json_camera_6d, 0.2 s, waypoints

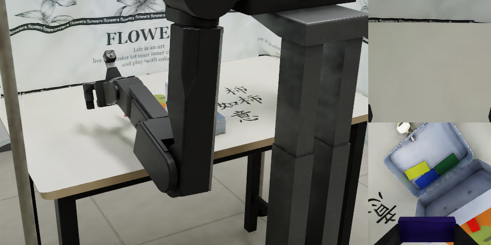R 44 -152 1389, -1 94 35, -98 -8 20, 43. L -215 -79 1463, -46 -1 89, 87 -18 45, 99. Camera 601, 0 -91 -41
{"right": {"position": [0.044, -0.152, 1.389], "rotation": [-0.216, 0.337, -0.916, -0.976, -0.084, 0.199], "gripper": 0.043}, "left": {"position": [-0.215, -0.079, 1.463], "rotation": [-0.159, -0.983, -0.092, 0.873, -0.183, 0.451], "gripper": 0.099}}

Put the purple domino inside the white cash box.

{"right": {"position": [0.046, -0.137, 1.370], "rotation": [-0.052, 0.340, -0.939, -0.999, -0.018, 0.048], "gripper": 0.039}, "left": {"position": [-0.215, -0.079, 1.463], "rotation": [-0.159, -0.983, -0.092, 0.873, -0.183, 0.451], "gripper": 0.099}}
